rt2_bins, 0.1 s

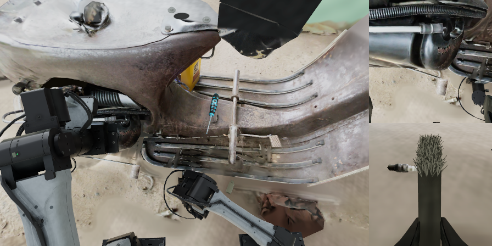R 337 30 61, 95 -2 -31, -1 -100 2, 18. L 275 278 571, 50 2 -86, 3 -100 0, 98. Camera 37 52 1068, 48 -1 -88, -4 -100 -1

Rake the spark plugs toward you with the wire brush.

0 130 128 128 128 128 129 255 128 128 128 128 128 128 0
